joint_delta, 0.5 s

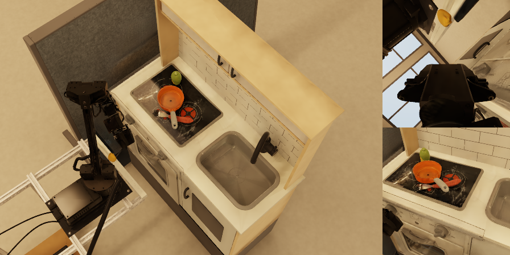R joints 53 26 39 -24 85 -66, 134 63 18, -13 -89 -44, 64 26 -72, 37. Camera -107 -574 1390, 28 36 -89, 79 -62 0

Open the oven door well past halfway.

R607910277413532330501
